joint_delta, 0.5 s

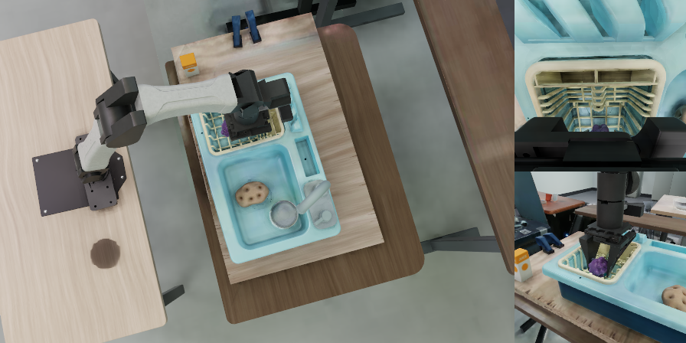R joints 1 121 99 -68 1 1, 358 5 69, -1 -1 -100, -1 -100 1, 43. Camera 343 -289 1224, 5 15 -99, 97 -26 1

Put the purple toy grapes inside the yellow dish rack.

R501511492514492491457
